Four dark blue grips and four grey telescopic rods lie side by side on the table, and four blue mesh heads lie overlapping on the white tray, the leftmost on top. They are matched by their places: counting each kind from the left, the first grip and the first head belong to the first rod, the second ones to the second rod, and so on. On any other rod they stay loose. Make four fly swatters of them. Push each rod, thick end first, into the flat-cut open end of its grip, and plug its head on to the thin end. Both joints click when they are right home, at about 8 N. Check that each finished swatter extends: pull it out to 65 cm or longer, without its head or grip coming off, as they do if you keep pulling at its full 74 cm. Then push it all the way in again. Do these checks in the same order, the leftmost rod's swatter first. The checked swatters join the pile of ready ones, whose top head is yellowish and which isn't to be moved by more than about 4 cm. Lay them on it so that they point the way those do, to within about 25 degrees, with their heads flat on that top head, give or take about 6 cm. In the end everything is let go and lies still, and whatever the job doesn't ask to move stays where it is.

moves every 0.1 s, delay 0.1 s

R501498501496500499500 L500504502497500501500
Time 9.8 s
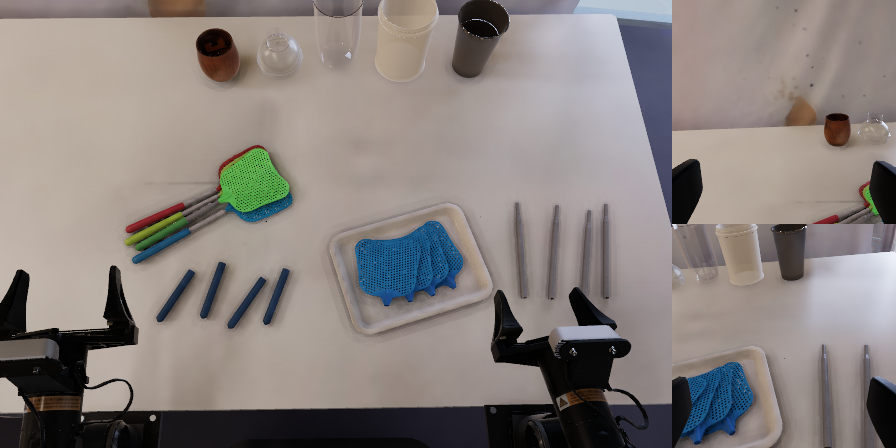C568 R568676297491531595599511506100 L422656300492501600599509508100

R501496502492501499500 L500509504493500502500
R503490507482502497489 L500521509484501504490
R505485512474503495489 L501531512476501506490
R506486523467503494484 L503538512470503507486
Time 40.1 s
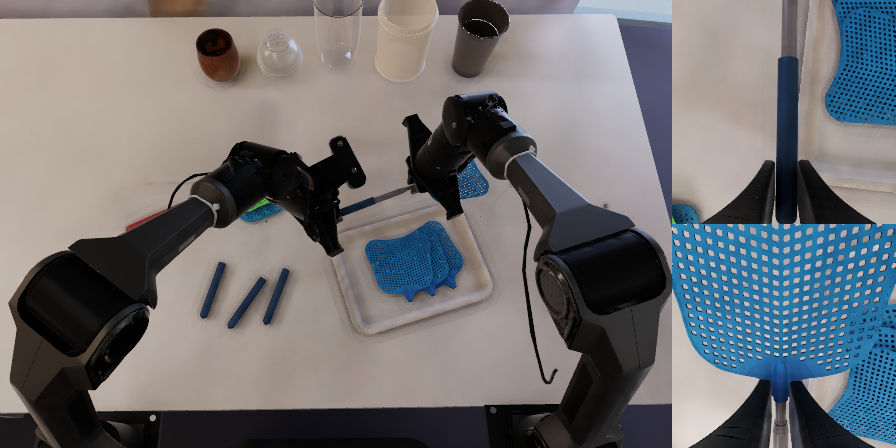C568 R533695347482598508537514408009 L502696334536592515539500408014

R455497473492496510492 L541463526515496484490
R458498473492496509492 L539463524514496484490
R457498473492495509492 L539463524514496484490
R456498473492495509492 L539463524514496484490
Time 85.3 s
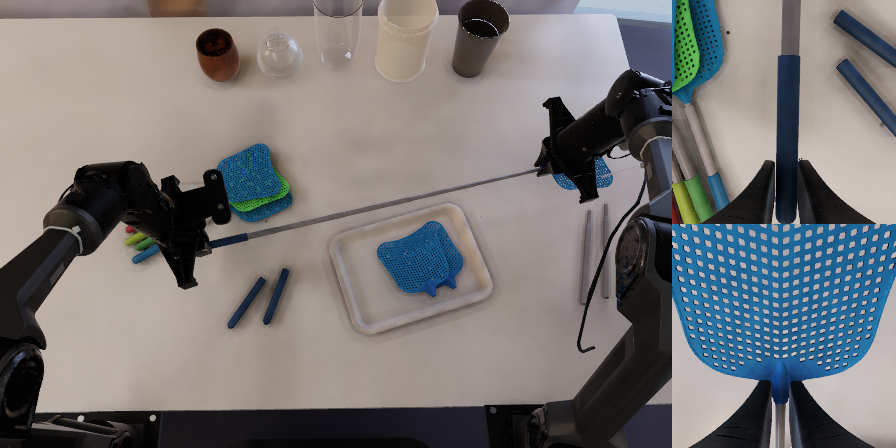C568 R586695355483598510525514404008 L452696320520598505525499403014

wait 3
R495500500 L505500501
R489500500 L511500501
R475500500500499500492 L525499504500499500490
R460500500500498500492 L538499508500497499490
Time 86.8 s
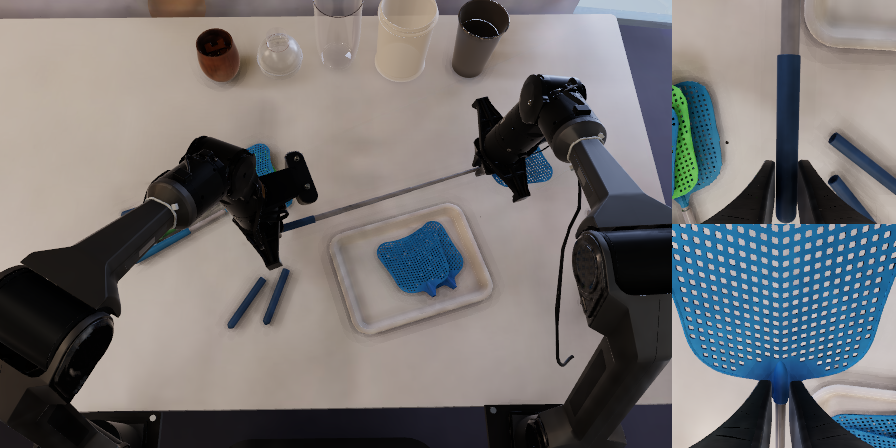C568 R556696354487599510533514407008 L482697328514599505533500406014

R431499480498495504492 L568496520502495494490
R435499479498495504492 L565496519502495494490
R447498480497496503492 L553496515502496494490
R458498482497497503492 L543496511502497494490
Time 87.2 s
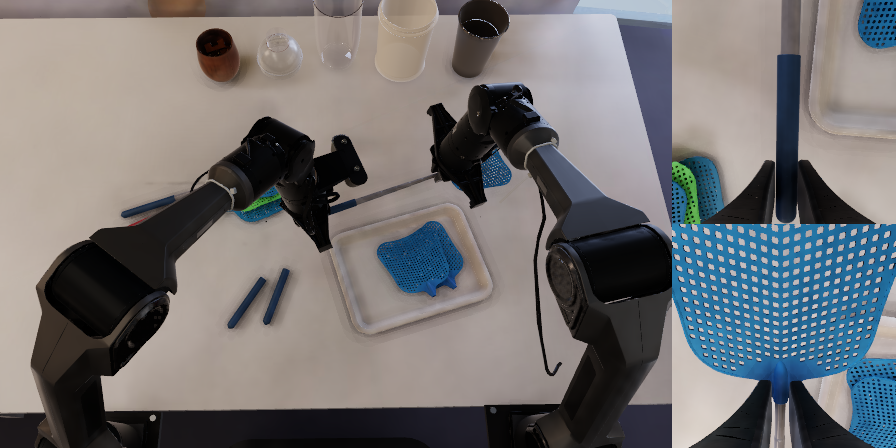C568 R540696351486599511536515408008 L497697334513599505536500407014

R468498484497498503492 L533495507502498493490
R474498486497498504492 L528495506503498492490
R478498488497499504492 L525495505503498492490
R479498488497499504492 L524495504503498492490
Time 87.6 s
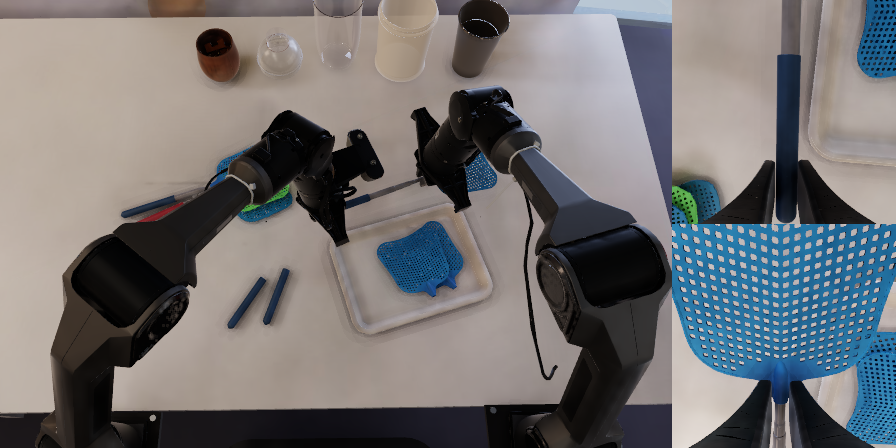C568 R537696351486599510537515408008 L499697335513599505536500407014

R479498488497499504492 L524495504503498492490
R480498488497498504492 L524495504503498493490
R480498488497498504492 L523495504503498493490
R483498489498499503492 L523495504503499492490
R489498492 L520495504503499493490
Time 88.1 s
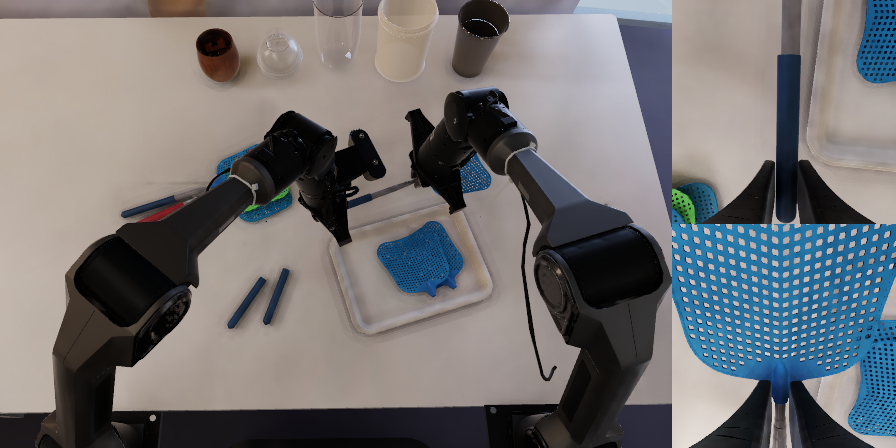C568 R534695349484598509538515409008 L501697336514599506538500407014

R495499494 L516495503502500494490
R499501496 L511495502501500496490
R499502496 L509495502501500497490
R498502496 L507495502502500497490
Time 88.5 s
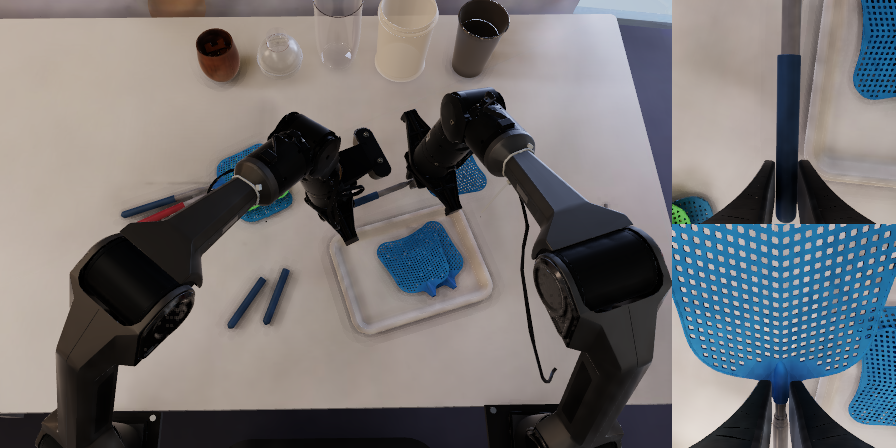C568 R533695349484598510538515409008 L503698336516598506538500408014

R497502496 L506495502502501498490
R497501497 L505496502
R496501497 L505496502
R496502497 L505496502
R497501497 L504496502
R496501497 L504496502
R496501498 L504496502
R497501498 L504496502
R496501498 L505496502
R496501498 L504496502
R496501498 L504496502
R496501498499499501518 L504496502
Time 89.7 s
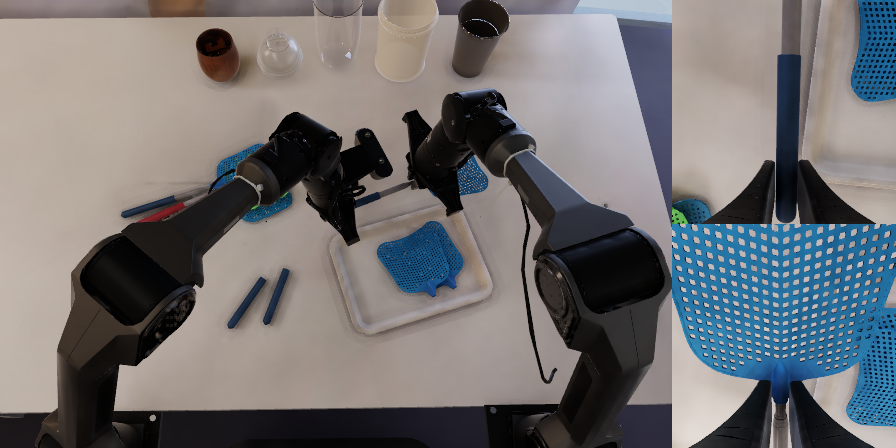C568 R534695349484598509537515408008 L503698336516598506538500408014

R496501498499499501518 L504496502
R497501498499499501514 L504496502
R508501505 L491502497498500502490
R515501508502501497500 L485505496497500505490
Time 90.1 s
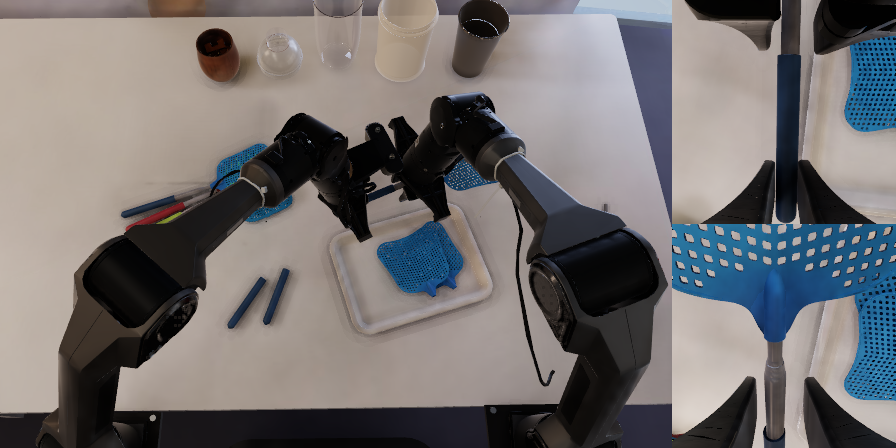C568 R528695345480598506538513409025 L509695338523597511538502407014

R513501507502501497500 L486505496497500505490
R509501506 L488504496497500504490
R506490505 L488507497497500504490
R505479504502501498500 L490511498497500505490
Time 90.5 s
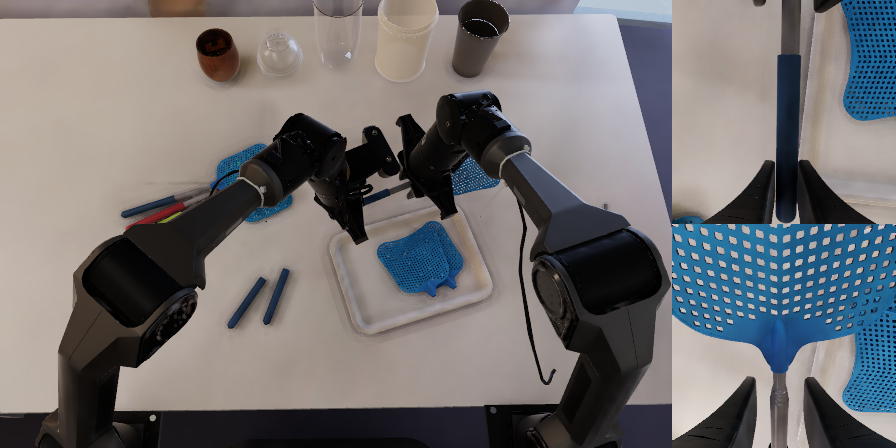C568 R531695347482598507538514408025 L506697336520598508538500407014

R511477503502498497500 L485509498498499503490
R518479500501496497500 L480507497498498502490
R532488496501491496500 L461507495498496500490
R543495493501485495500 L447503496499495497490
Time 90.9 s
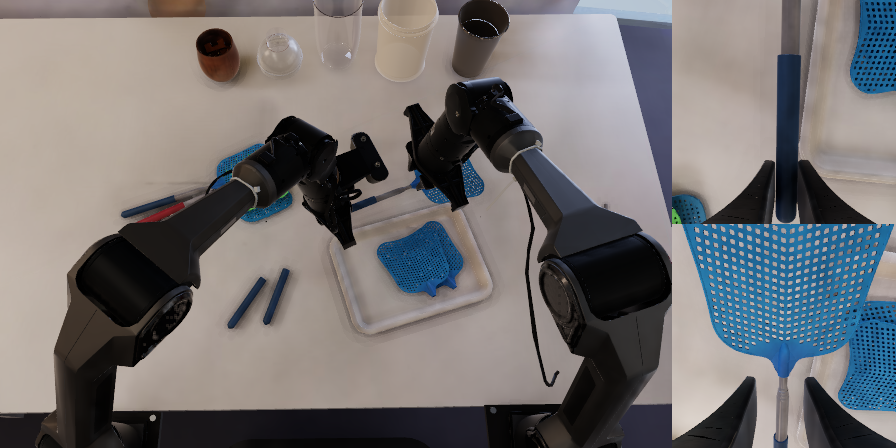C568 R537688348485598508541514410025 L498700334515599504540498408014

R550500490501482493500 L434501496500493495490
R552502487501480492500 L429501496500492494490
R551503487501480492500 L427502495500492494490
R551502488501479493500 L427502494499492495490
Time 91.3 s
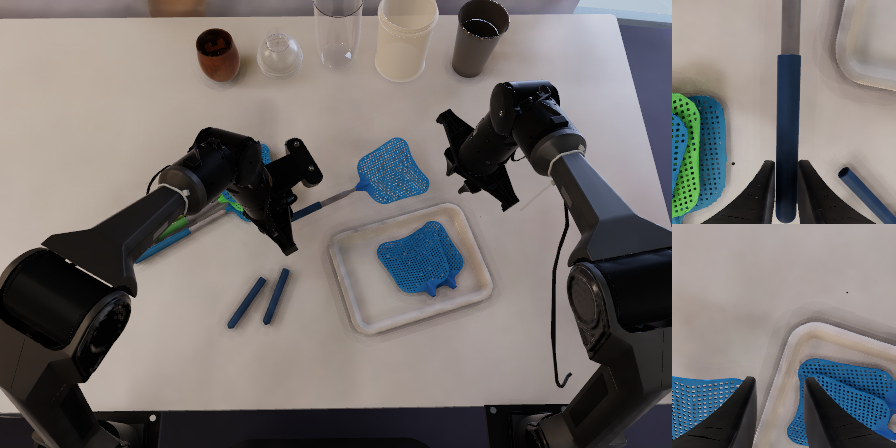C568 R553689344491599507559511420025 L474700330520598503547493412014

R551503489501479493500 L426502494499493495490
R552503489501479493500 L425502493499493495490
R555509489499478495500 L425503493500493495490
R558515489497477497500 L425503492499493495490
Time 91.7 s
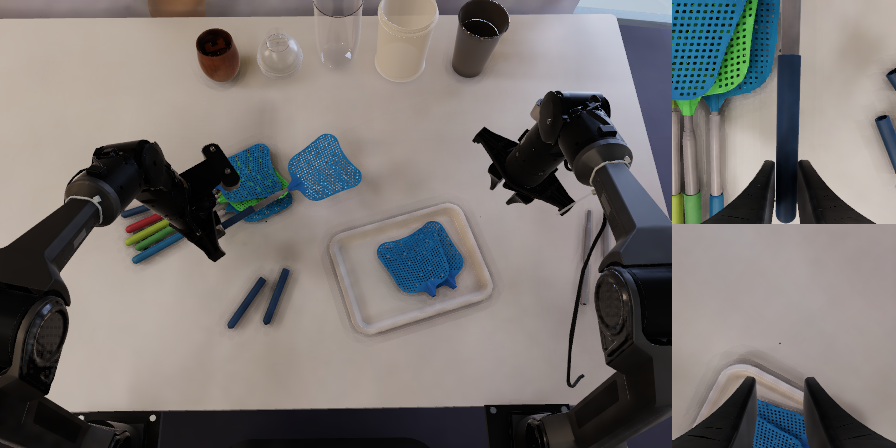C568 R571690340495600504575506435025 L448700328524597503555489417014

R560520489495476499500 L435511492499494496490
R560525488493475500500 L445518492498495496490
R560527487492475500507 L467525494498497497490
R560526487492474500507 L485530496
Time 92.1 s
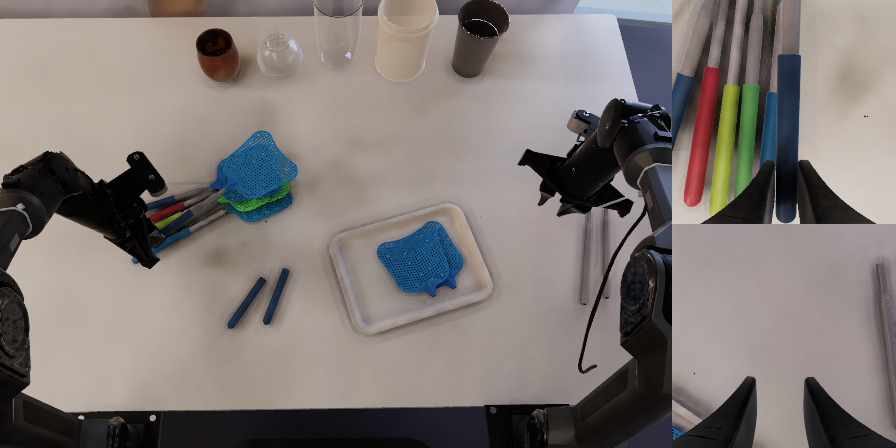C568 R591697337495600497589503455028 L429703325528596505560486421014

R554522489493477500505 L496526499
R548519490493479500500 L500520501
R529512494495487500500 L501512501
R513506497497492500500 L501508500
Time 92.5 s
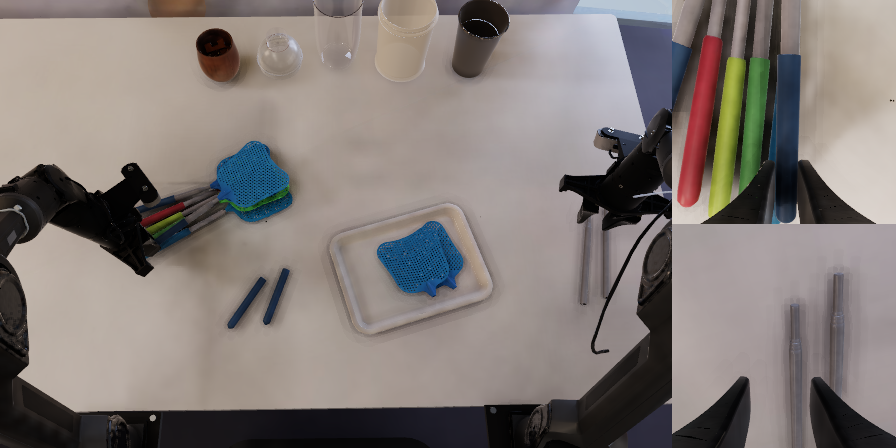C568 R608703333497599490597501476033 L428709325528596505560486421014

R502502499499497500500 L501506500
L501506500
L501506500
L501504500
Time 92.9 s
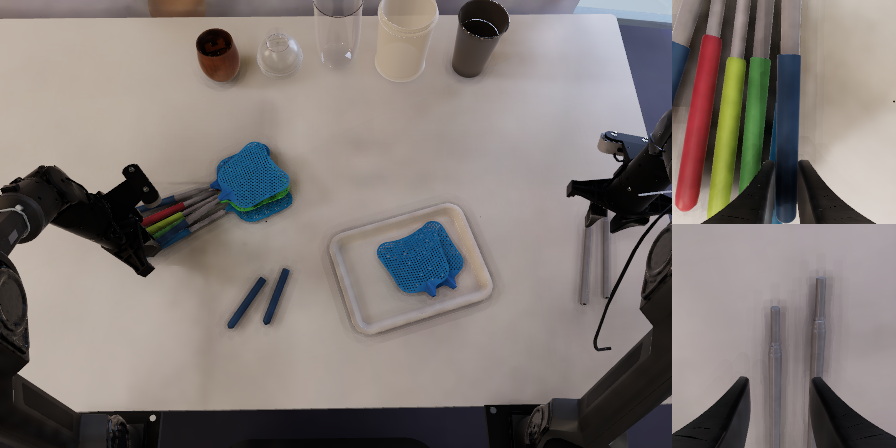C568 R609704333497599489598501478033 L428710325529596504560486421014

L500503500
L500501499
hold
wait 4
L500501499500500500514
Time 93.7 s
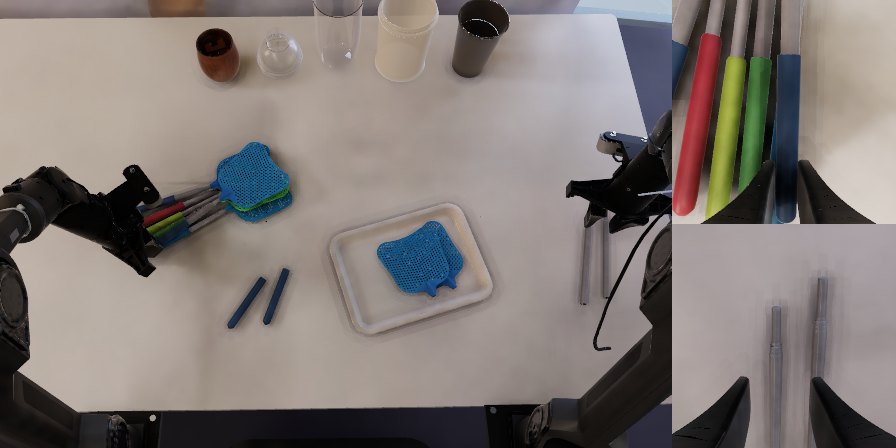C568 R609704333497599489598501478033 L428710325529596504560485422014

L500500499500500500510
L500500499500500500508
hold
hold
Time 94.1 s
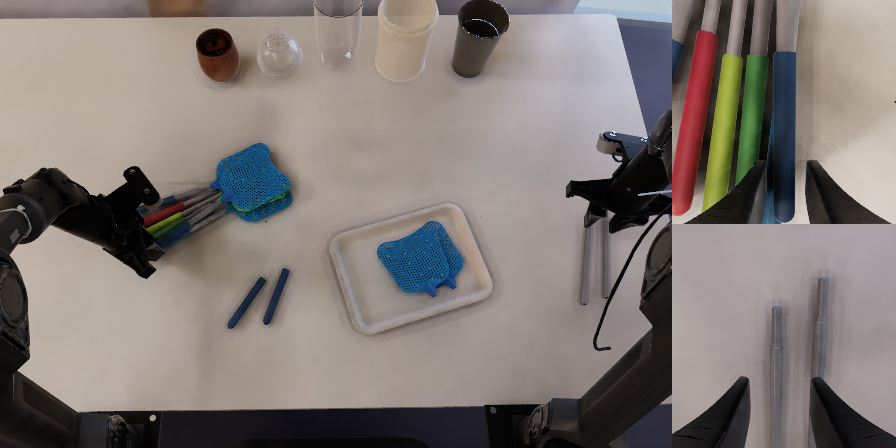C568 R609704333497599489598501478033 L428711324529596504560485422023

hold
L500494501
L500489501
L502476500500500501500
L504463499500499502500
L525473486500492508500
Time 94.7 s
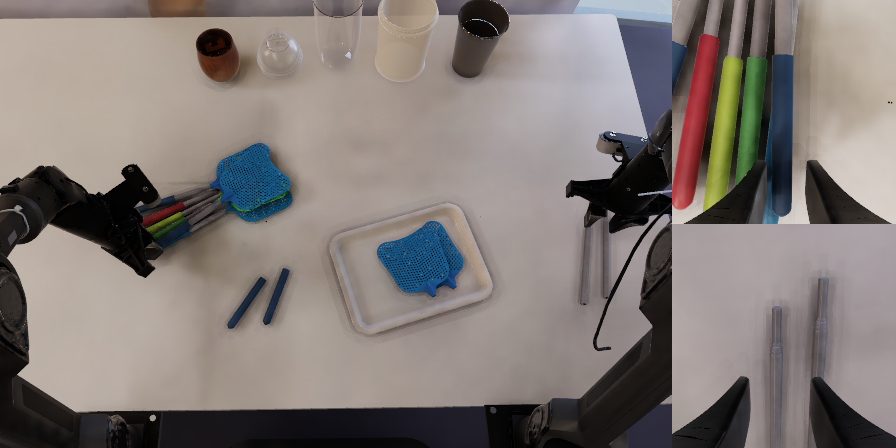C568 R609704333497599489598501478033 L428706324529596505561485422023

L546489473500485514500
L561502460504481513507
L563506456510479511507
L560504456515480502507
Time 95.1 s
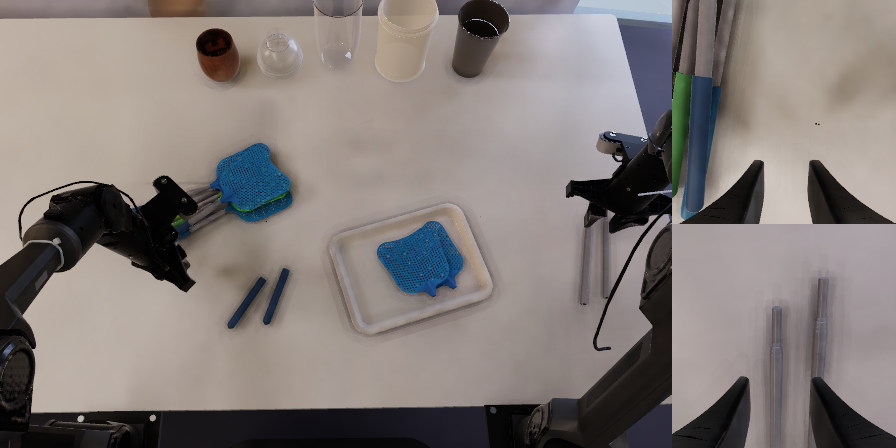C568 R609704333497599489598501478033 L445704312513599509574496433030

L558502456517482494500
L544501465514488490500
L533501475510491489500
L519499489507496493500
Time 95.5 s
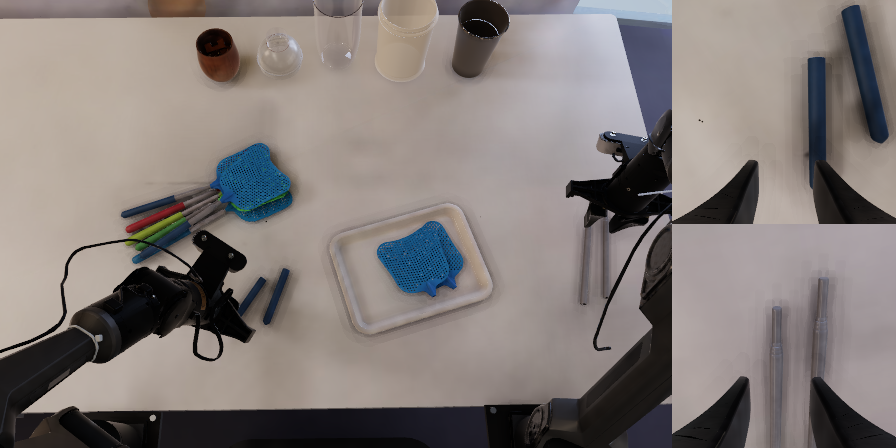C568 R609704333497599489598501478033 L460706299514596525584502446033

L511497497505498495500
L506496502503500498500
L504496502
L503496502
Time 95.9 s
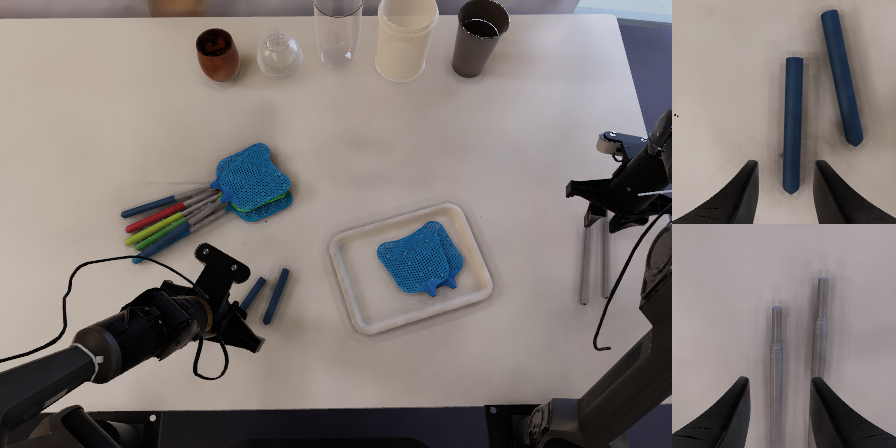C568 R609704333497599489598501478033 L462707298516595527585501448033

L503497502
L503497502
L503497502
L502498502
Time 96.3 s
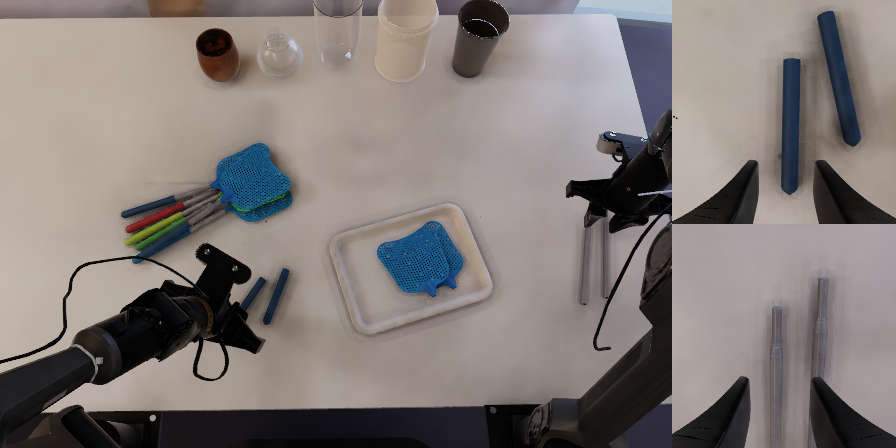C568 R609704333497599489598501478033 L462706298516595528585501447033

L501498502
L501499502
L501499502
hold
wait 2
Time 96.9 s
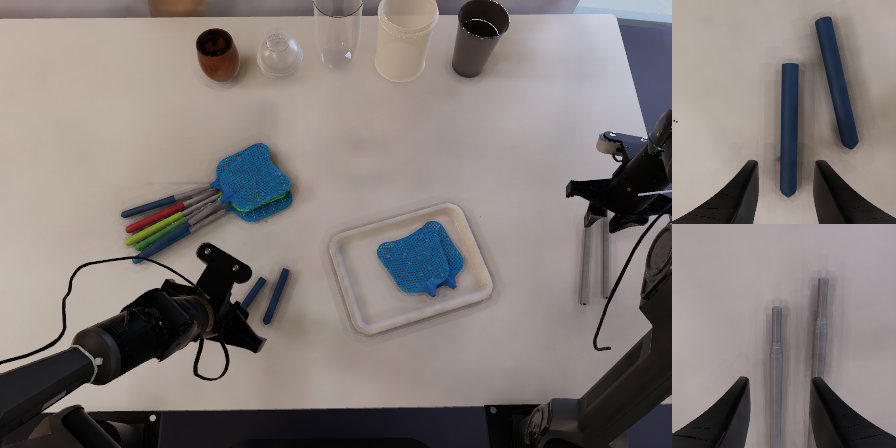C568 R609704333497599489598501478033 L463706298517594529585501447033

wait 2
R500504500 L500504500
R499507500499501501500 L501507499
R498514501498502501495 L501515499500500500496
R498520501498503501495 L500523497
R498520502 L498526495
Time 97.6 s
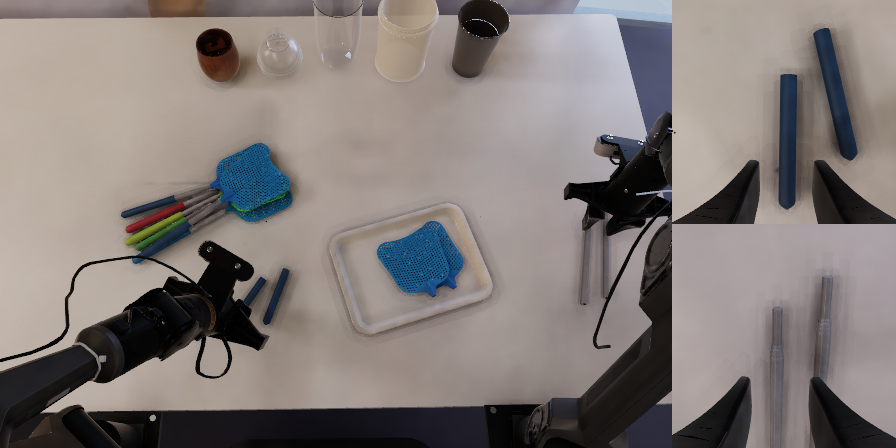C568 R608707332495599485598501478029 L464708299518594530585501447030

R499518502 L497524495
R500514502 L497518495
R500511501 L497514495
R499507501 L497510494
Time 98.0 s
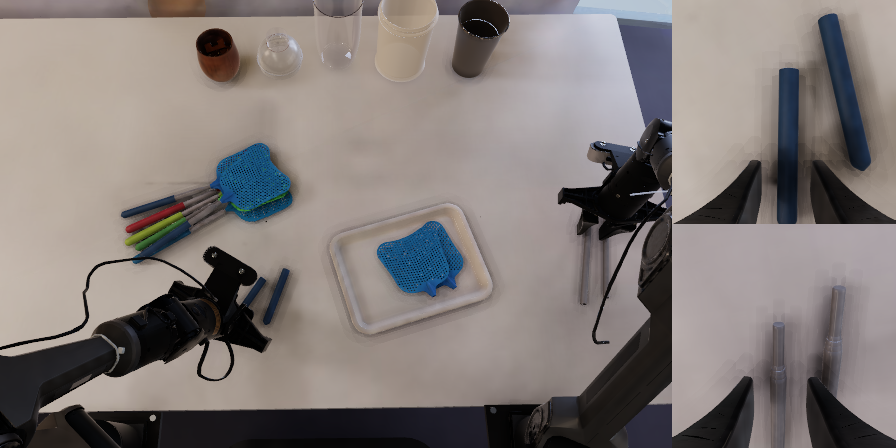C568 R608712333495599485597501478029 L464713300518593531585501447030

R499504501 L496508494
R499503500 L496507493498500502500
R499503500 L495506493497500502500
R499503500501501500471 L495506493497500502471
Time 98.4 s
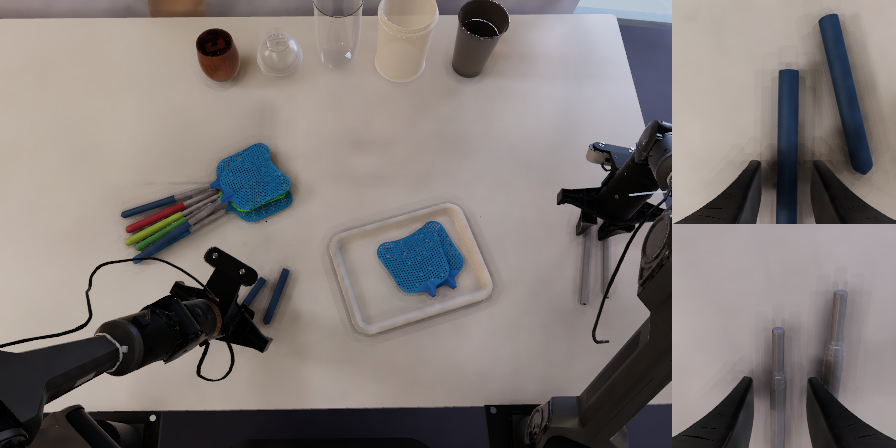C568 R608712333496599485597501477029 L464713300518593531585501447030

R500502500501501499471 L495506493497501502471
R499502500500500500485 L495506495498500502485
R499502500500500500493 L496505495498500502488
R499502500500500500493 L496505496498500502488
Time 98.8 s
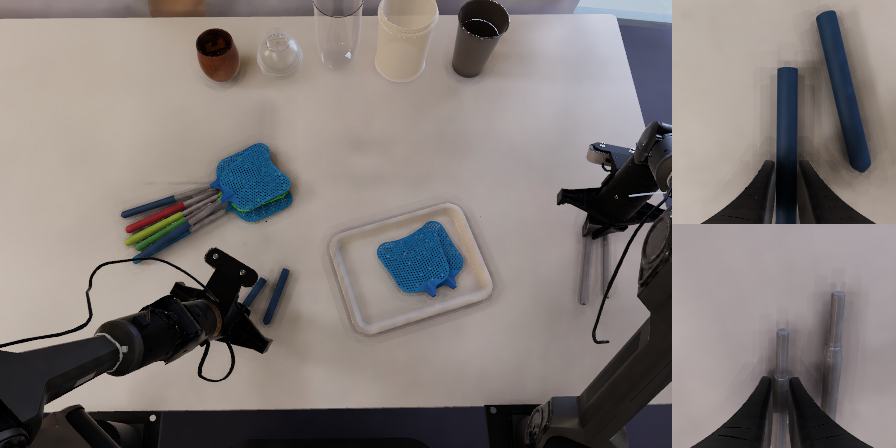C568 R608712333496599486597501477008 L464713299519593531585501447014

R499502499500500500493 L496505496498500502488
R500496499 L496498496
R500490500 L496492496
R495474501501502500493 L498474499498502502490
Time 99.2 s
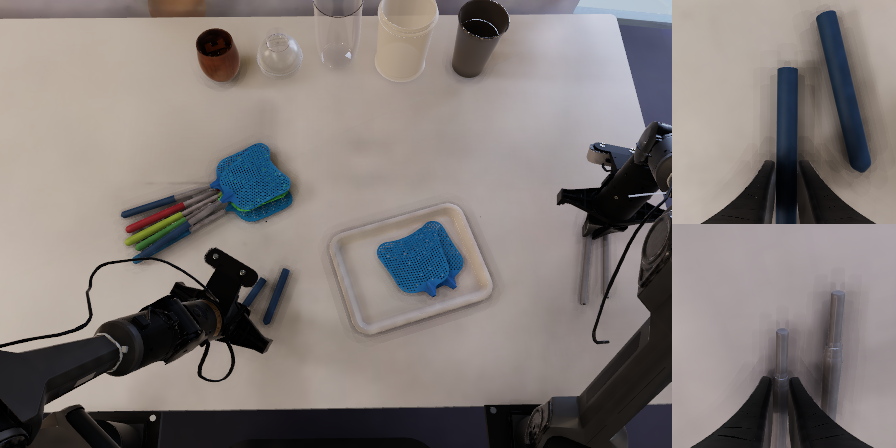C568 R608712333496599486597501477008 L464713299518594530584501446014

R491459502502503500493 L500456503499503502490
R470457507504511501493 L513455522499513502490
R451463512504518503493 L524462539500522502490
R435475515503524504493 L529472548500529500490
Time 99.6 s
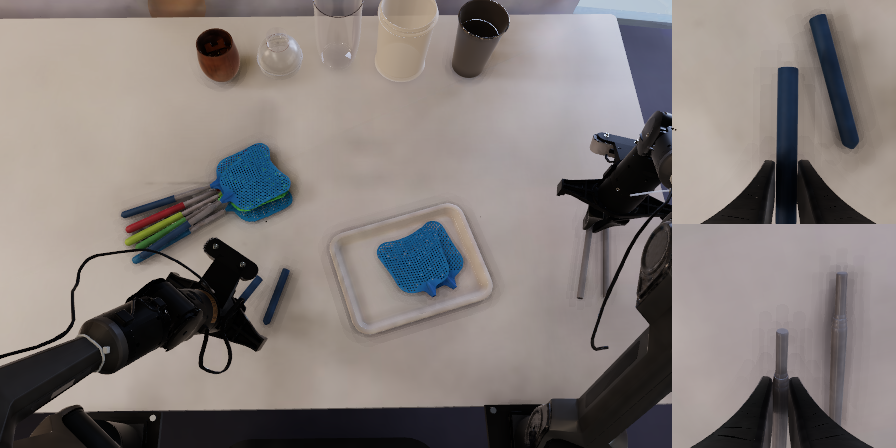C568 R601703335495599490595501468008 L465704302516596523578503437014

R428483513501526506493 L530479549500532498490
R427486511499527506493 L527482547501531496490
R428486512499527506493 L526482546502530494490
R428486513500527506493 L520483536503523494490
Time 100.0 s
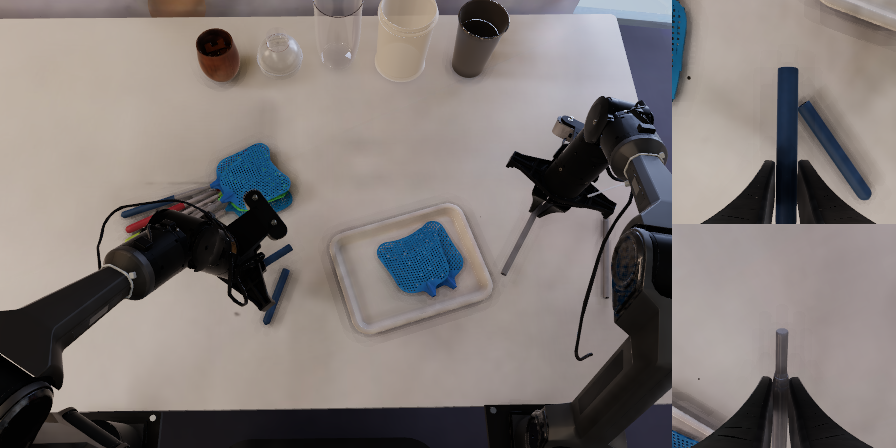C568 R577701339488599492582506443008 L473700317524596514551499414014

R429486515502527506493 L515485527503517494490
R429485518503528505493 L509488516503509496490
R429483521505528505493 L506489510502504497490
R432483521505527504493 L504489507502501498490
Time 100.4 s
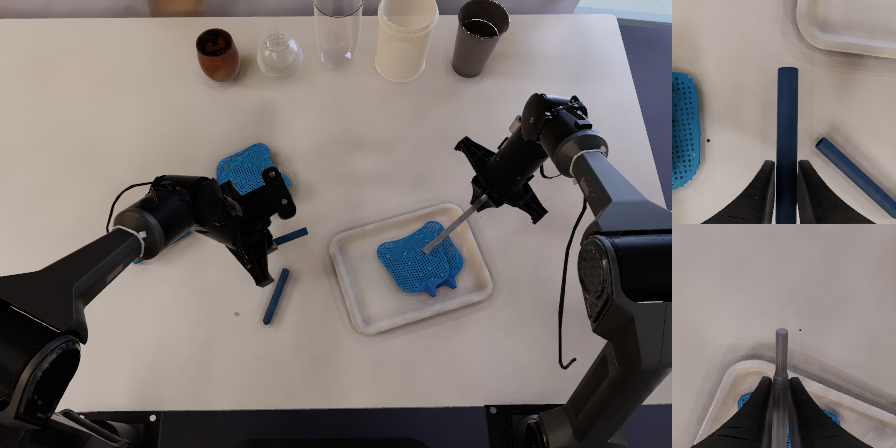C568 R553699342482598496561508421008 L476699323530595511538499407014

R434485519504526505493 L504489506
R450488515503520504493 L503489507502499498490
R464490512502515503493 L503490507502499498490
R482492508502508502493 L503491506
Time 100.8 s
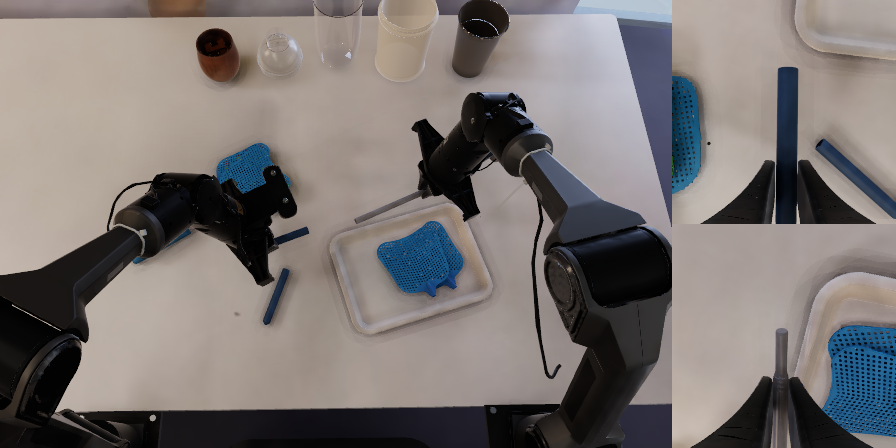C568 R535697346479598503540511409008 L477698323530595511538499407014

R492492507502504501493 L502494503
R498493506 L501496501
R499493505 L500497500
R499493505 L500497500
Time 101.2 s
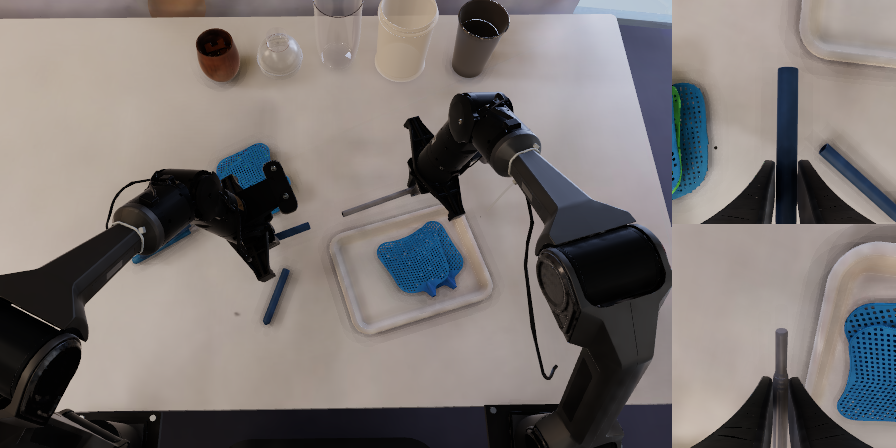C568 R534697347479598504537512408007 L477698324531594512538499408014

R499493505 L500498500
R499494503
R500496501
R500498499
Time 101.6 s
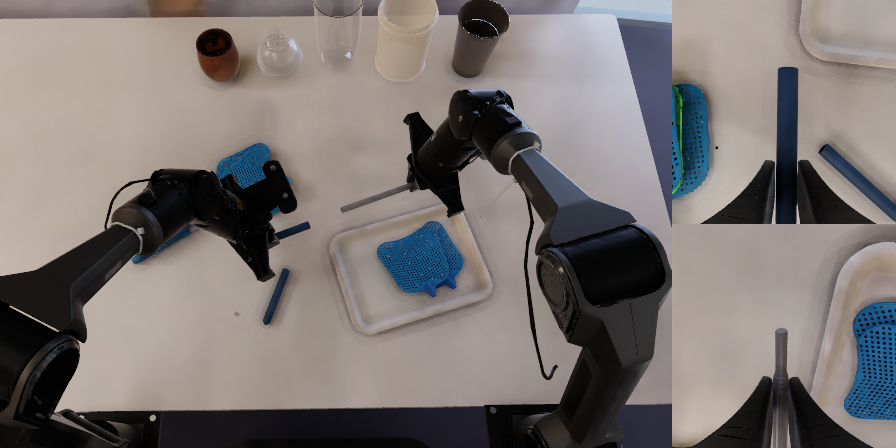C568 R533696348479597506537514408007 L477697324531594512538499408014

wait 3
L502500501
L504500502
L509500504
L514500505
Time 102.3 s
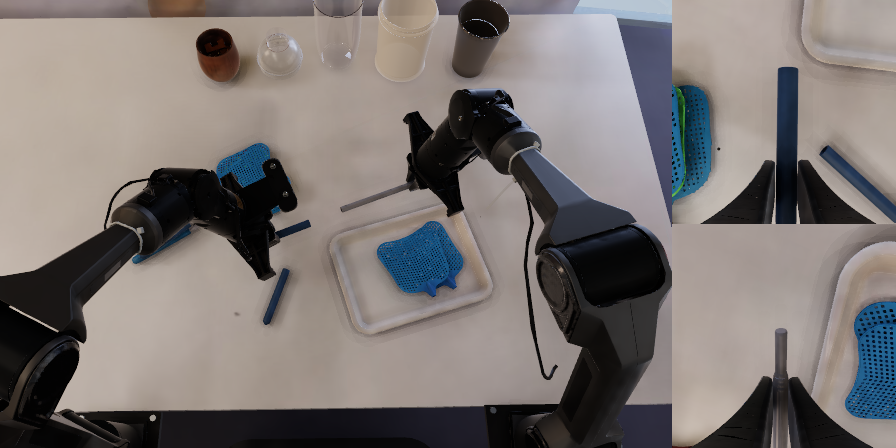C568 R533696348479597506537514408007 L478696325532594513539500408014

L517502505
L517504504
L513506503
L509506502
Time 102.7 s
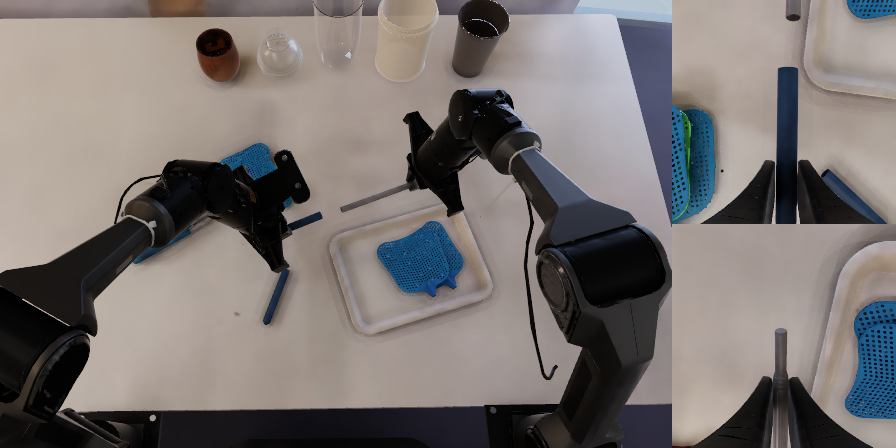C568 R533695348479597506537514408007 L483695327533594514540500408014

L505506501
L503505500
L501505499
L501506499
